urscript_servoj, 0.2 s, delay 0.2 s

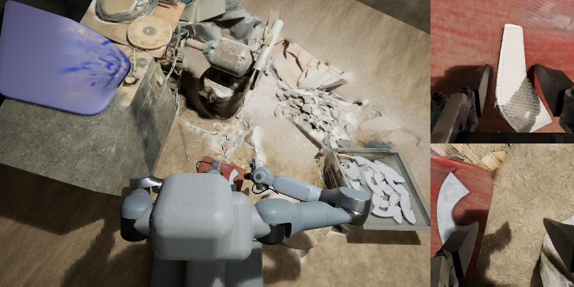R joints -36 17 -50 128 111 -17 59, 221 -253 171, 14 -1 -99, -1 -100 1, 68. L joints 42 -69 52 -96 -92 18 -73, 266 -34 60, 27 -5 -96, -17 -99 0, 46. Camera 40 -45 1421, 30 1 -96, 2 -100 -1
servoj([-0.6276, 0.3004, -0.8670, 2.2293, 1.9402, -0.3010, 1.0282]) # right
rq_move(83) # right
servoj([0.7271, -1.2130, 0.9094, -1.6708, -1.6123, 0.3072, -1.2693]) # left
rq_move(139) # left

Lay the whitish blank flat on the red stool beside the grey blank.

rq_move(84) # right
servoj([0.7019, -1.2105, 0.8818, -1.7280, -1.6627, 0.3376, -1.3338]) # left
rq_move(138) # left
